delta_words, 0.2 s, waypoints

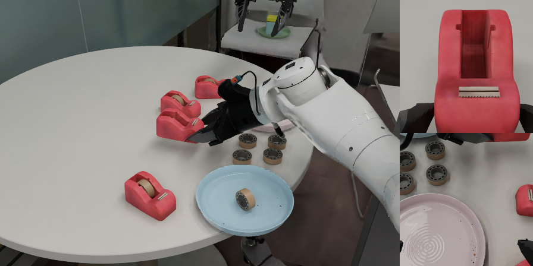R 139 361 969, -26 75 -61, -92 0 40, 72. L -15 503 738, -79 55 27, 32 0 95, 50. Camera 562, 0 57 82, 100 0 0

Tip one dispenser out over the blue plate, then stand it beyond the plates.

R right 0 tipaway 0 L left 4 down 6 away 2 tipaway 0 close 42
